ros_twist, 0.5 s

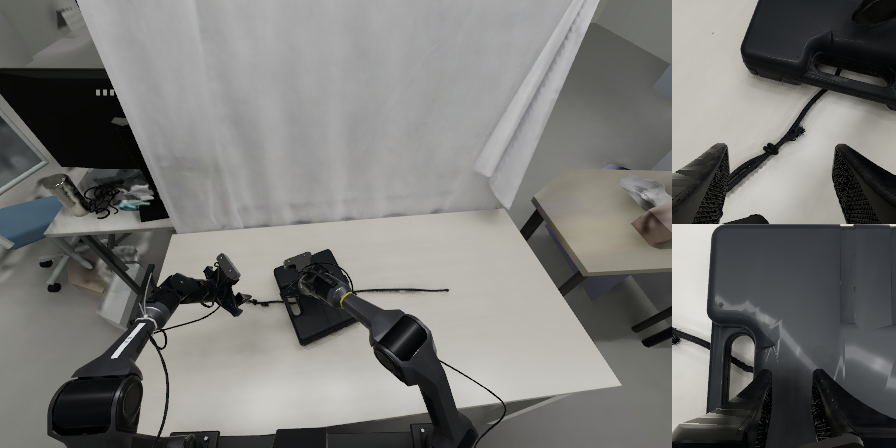R 409 37 101, 42 20 -89, 41 -91 -1, 23. L 371 212 161, 45 -42 -79, -77 -62 -11, 60. Camera -62 -34 939, 65 -3 -76, -3 -100 1

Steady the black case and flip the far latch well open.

right_twist: {linear: {x: 0.043, y: -0.106, z: 0.000}, angular: {x: 0.06, y: 0.14, z: 0.00}}
right_gripper: {position: 0.006}
left_twist: {linear: {x: 0.067, y: -0.022, z: -0.060}, angular: {x: -0.08, y: 0.02, z: -0.22}}
left_gripper: {position: 0.050}
